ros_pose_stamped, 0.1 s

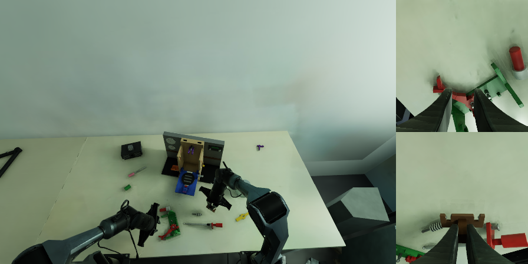R 228 -124 58, -28 21 -94, -58 -81 -1, 8. L 149 133 69, 8 -23 -97, 94 -31 16, 25. Camera -54 -41 936, 66 -3 -75, -3 -100 1
right_pose: {position: {x: 0.2280, y: -0.1243, z: 0.0580}, orientation: {x: -0.938, y: 0.299, z: 0.168, w: 0.058}}
right_gripper: {position: 0.0083}
left_pose: {position: {x: 0.1486, y: 0.1327, z: 0.0687}, orientation: {x: 0.810, y: 0.574, z: -0.032, w: 0.119}}
left_gripper: {position: 0.0246}

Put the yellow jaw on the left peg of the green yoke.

right_pose: {position: {x: 0.2297, y: -0.1253, z: 0.0675}, orientation: {x: -0.938, y: 0.300, z: 0.163, w: 0.055}}
right_gripper: {position: 0.0000}
left_pose: {position: {x: 0.1505, y: 0.1531, z: 0.0714}, orientation: {x: 0.738, y: 0.657, z: -0.040, w: 0.151}}
left_gripper: {position: 0.0253}
